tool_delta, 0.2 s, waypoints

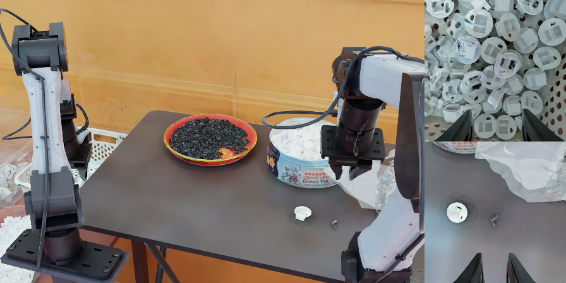R 237 514 754, 4 94 33, 99 0 -12, 22. L -357 758 1096, 2 98 20, 100 -1 -5, 41. Camera 648, 0 51 86, 100 0 0

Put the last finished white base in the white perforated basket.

R500500500500500500501 L520500427502503500501
